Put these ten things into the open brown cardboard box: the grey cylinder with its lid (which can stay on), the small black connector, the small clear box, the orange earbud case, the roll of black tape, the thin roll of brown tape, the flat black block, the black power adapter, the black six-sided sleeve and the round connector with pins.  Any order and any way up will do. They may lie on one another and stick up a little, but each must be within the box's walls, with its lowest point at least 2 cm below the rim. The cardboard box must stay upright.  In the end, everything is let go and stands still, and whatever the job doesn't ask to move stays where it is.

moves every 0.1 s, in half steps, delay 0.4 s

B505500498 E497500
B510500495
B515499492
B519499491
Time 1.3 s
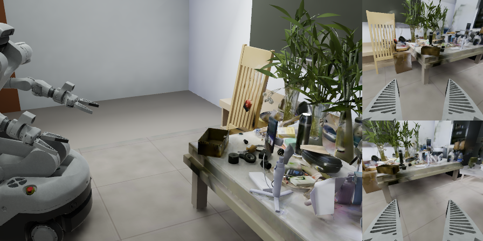C520 R371670628592538493492500400119e214617665 L378667757593536493494497400119e216613769 E500530

B521499491
B522499491
B522499491
B522499490
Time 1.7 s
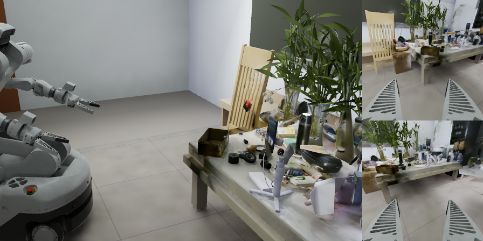C520 R372670627592538492491500400119e216617666 L381667755593536493493497400119e219613769 E500530

B522498490
B522498490
B522498490
B522498491
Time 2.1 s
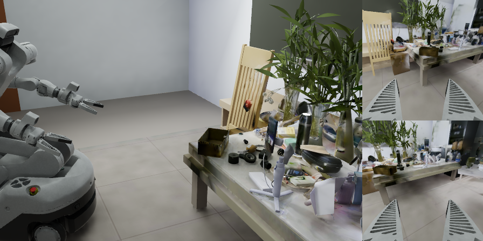C520 R376670625592538490490500401119e220617667 L387667753593536491491497400119e225613770 E500530

B522499491
B522499491
B522499491
B522498490
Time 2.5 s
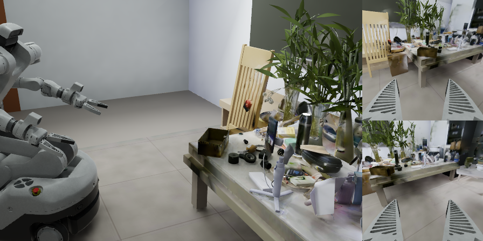C520 R379670623592538489488500401119e225617668 L393667751592536489489497401119e232613771 E500530

B522498490
B522498490
B522498491
B522499491
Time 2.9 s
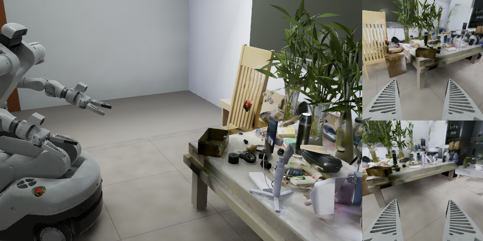C520 R383670621592538487486500401119e229617668 L399667749592536487487497401119e238613772 E500530

B522499491
B522499490
B522498490
B522498490
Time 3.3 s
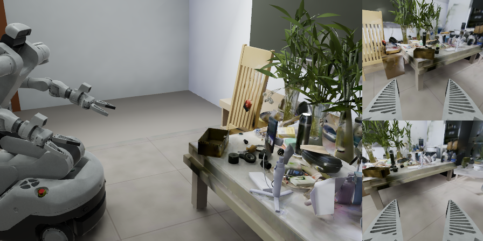C520 R386670618591538485484500401119e233617669 L405667746592536486486497401119e244613772 E500530

B522498491
B522498491
B522499491
B522499490
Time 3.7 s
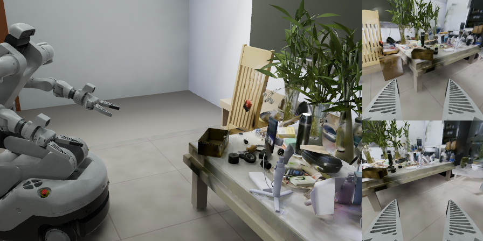C520 R390670616591538483482500402119e238617670 L411667743592536484484497401119e251613773 E500530

B522499490
B522499490
B522498491
B522498491
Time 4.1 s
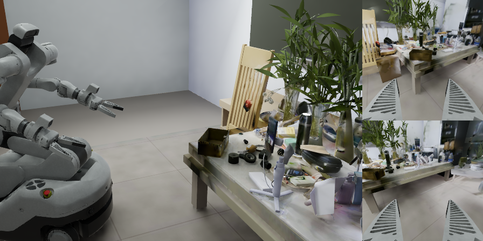C520 R393670613591538482480500402119e242617670 L417667740591536482482497402119e257613773 E500530

B522498491
B522498490
B522499490
B522499490
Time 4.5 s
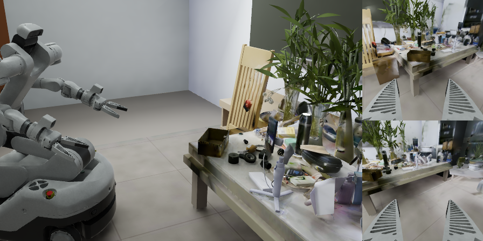C520 R397670611590538480478500402119e247617671 L423667738591536480480497402119e264613773 E500530

B522499491
B522499491
B522499491
B522498490
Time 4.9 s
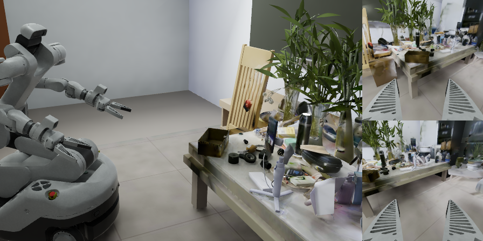C520 R400670608590538478476500403119e252617671 L429667734591536478478497403119e271613773 E500530

B522498490
B522498490
B522499491
B522499491
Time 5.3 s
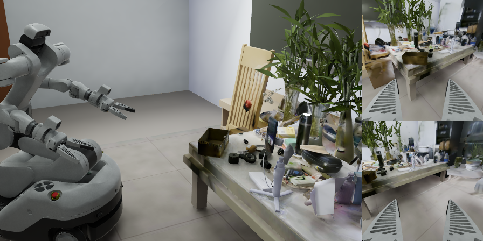C520 R403670606589538477475500403119e256617671 L434667731590536477476497403119e277613773 E500530

B523499491
B523499491
B523499490
B522499490
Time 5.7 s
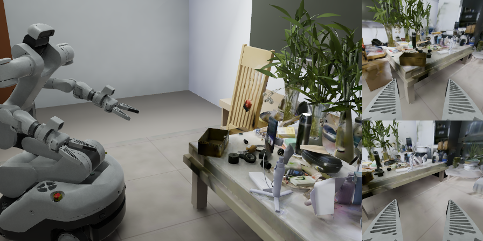C520 R406670603589538475473500404119e260617671 L440667728590536475474497403119e283613772 E500530

B522498490
B522498490
B522498491
B522499491
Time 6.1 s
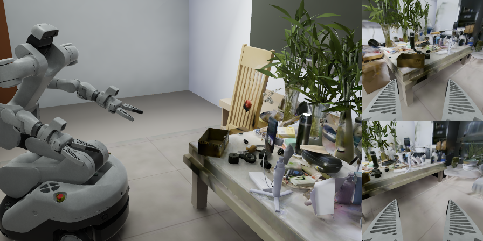C520 R410670601588538473471500404119e265617671 L445667725589536473473497404119e289613772 E500530

B522499491
B522499490
B522499490
B522499490
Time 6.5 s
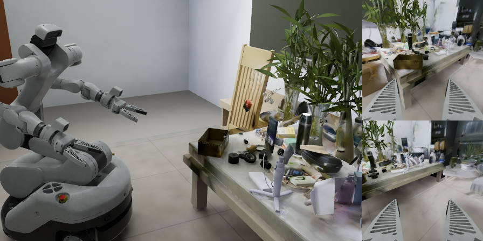C520 R413670598588538471469500405119e269617671 L451667721589536472471497404119e296613771 E500530

B522499491
B522499491
B522499491
B522498490
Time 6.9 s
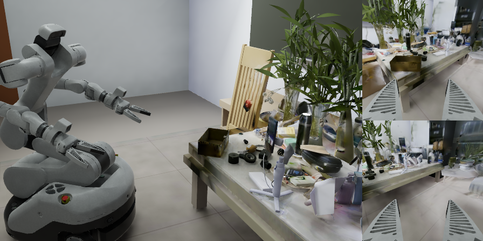C520 R416670595587538470467500405119e274617671 L456667718588536470469497405119e302613771 E500530

B523498490
B523498490
B523499491
B522499491
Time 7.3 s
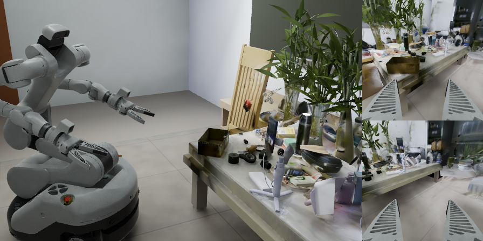C520 R419670592587538468466500406119e278617671 L461667714588536468467497406119e309613770 E500530

B522499491
B522499490
B522499490
B522499490
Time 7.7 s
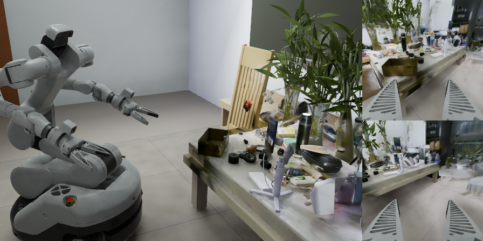C520 R422670589586538467464500407119e283617670 L467667710587536467465497406119e315613769 E500530

B522499491
B522499491
B522499491
B522499491
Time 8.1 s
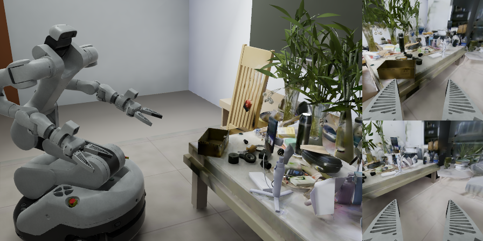C520 R425670586586538465462500407119e287617670 L472667706586536465464497407119e321613768 E500530

B522499490
B523499490
B523499490
B523499491
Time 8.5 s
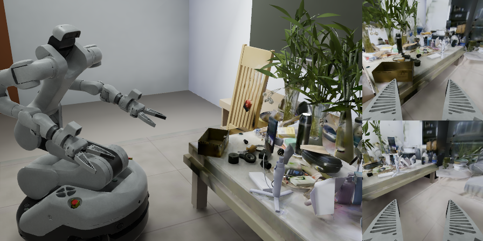C520 R428670583585538463460500408119e292617670 L477667702586536464462497408119e328613767 E500530

B522499491
B522499491
B522499490
B522499490
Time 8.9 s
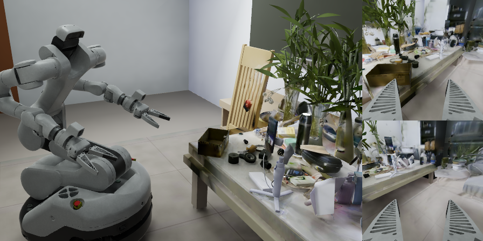C520 R431670580584538462459500409119e296617669 L482667698585536462460497408119e334613766 E500530

B522499490
B522499490
B522499491
B522499491
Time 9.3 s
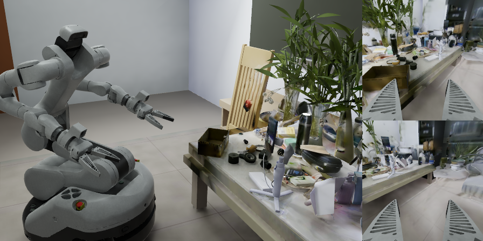C520 R433670577583538460457500410119e301617668 L487667694584536460458497409119e340613764 E500530

B522499491
B523499490
B523499491
B523499490
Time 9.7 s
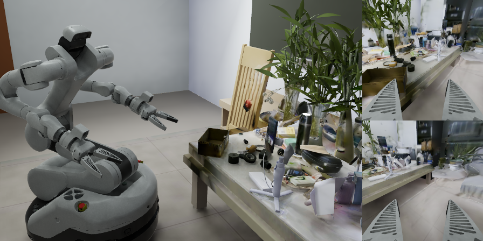C520 R436670574583538458455500411119e305617668 L492667690583536459457497410119e347613763 E500530

B523499490
B522499490
B522499491
B522499491
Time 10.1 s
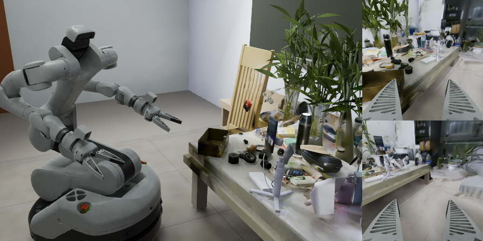C520 R439670570582538457454500411119e310617667 L497667685583536457455497411119e353613761 E500530

B522499491
B522499490
B522499490
B522499490
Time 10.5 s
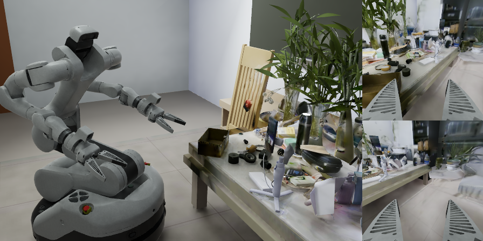C520 R441670567581538455452500412119e314617666 L502667681582536456453497412119e359613760 E500530

B522499491
B522499491
B522499491
B523499490
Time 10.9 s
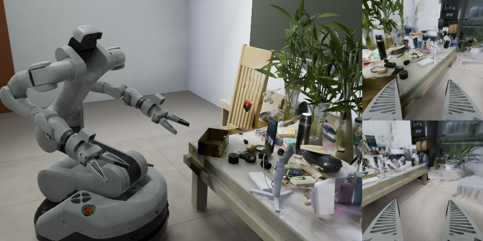C520 R444670563580538454450500413119e318617665 L506667676581536454452497413119e365613758 E500530

B523499490
B523499490
B522499490
B522499491
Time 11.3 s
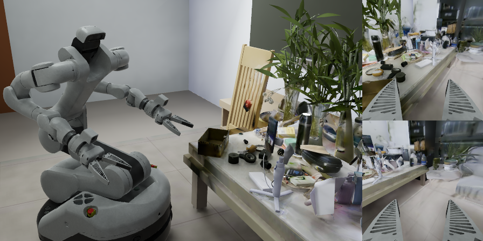C520 R446670560579538452449500414119e323617664 L511667672580536453450497413119e371613756 E500530

B522499491
B522499491
B522499490
B522499491
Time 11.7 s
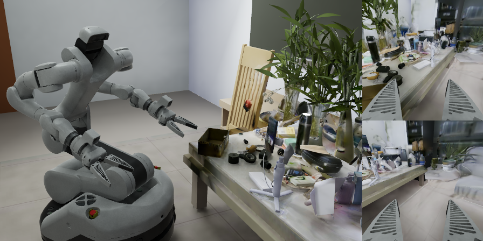C520 R448670556578538451447500415119e327617663 L515667667579536451448497414119e377613754 E500530

B522499491
B522499490
B523499490
B523499490
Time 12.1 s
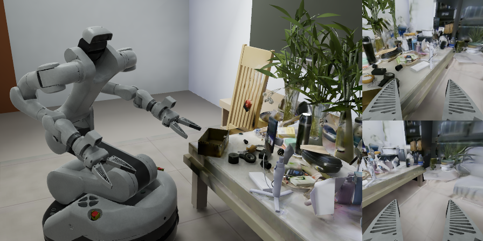C520 R451670553577538449445500416119e331617661 L519667662578536449447497415119e383613751 E500530

B523499491
B522499491
B522500491
B522500490
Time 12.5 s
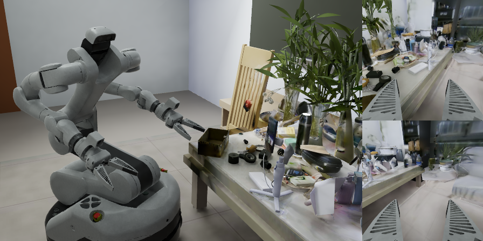C520 R453670549576538448444500417119e336617660 L524667657577536448445497416119e389613749 E500530

B522500490
B522499490
B522499490
B522499491
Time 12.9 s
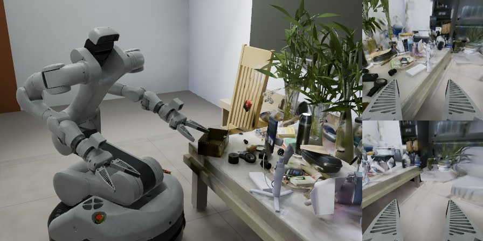C520 R455670546575538447442500418119e340617659 L528667652576536447444497417119e395613746 E500530

B523499491
B523499491
B523499491
B523499490
